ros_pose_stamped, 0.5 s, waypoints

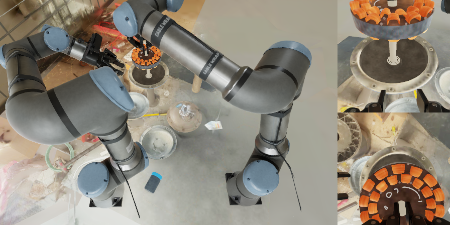R 483 124 377, 0 -1 -100, 17 -98 1, 12. L 470 243 281, 0 -79 -61, -100 -1 0, 45. Camera -181 44 973, 52 -2 -85, -1 -100 1
right_pose: {position: {x: 0.4827, y: 0.1245, z: 0.3773}, orientation: {x: 0.996, y: 0.087, z: -0.001, w: 0.004}}
right_gripper: {position: 0.0122}
left_pose: {position: {x: 0.4705, y: 0.2427, z: 0.2810}, orientation: {x: 0.636, y: -0.633, z: 0.313, w: 0.312}}
left_gripper: {position: 0.0451}

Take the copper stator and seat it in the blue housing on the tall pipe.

right_pose: {position: {x: 0.4814, y: 0.1236, z: 0.2925}, orientation: {x: 0.996, y: 0.088, z: -0.001, w: 0.004}}
right_gripper: {position: 0.0000}
left_pose: {position: {x: 0.4703, y: 0.2425, z: 0.2810}, orientation: {x: 0.636, y: -0.633, z: 0.313, w: 0.312}}
left_gripper: {position: 0.0446}
